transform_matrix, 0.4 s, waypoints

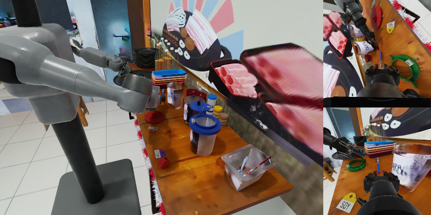R 557 199 35, 40 80 -45, 89 -46 -1, 31. L 502 312 90, 76 -32 -57, -44 39 -81, 27. Camera 266 -771 590, 25 81 -53, 96 -29 -1
right matrix: 0.216 0.889 0.403 0.557 0.396 -0.458 0.796 0.199 0.892 -0.013 -0.451 0.035; gripper: 0.031
left matrix: -0.481 -0.442 0.758 0.502 -0.862 0.395 -0.317 0.312 -0.159 -0.806 -0.571 0.090; gripper: 0.027

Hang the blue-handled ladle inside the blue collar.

right matrix: 0.201 0.890 0.409 0.571 0.400 -0.456 0.795 0.234 0.894 0.003 -0.448 0.013; gripper: 0.032
left gripper: 0.026
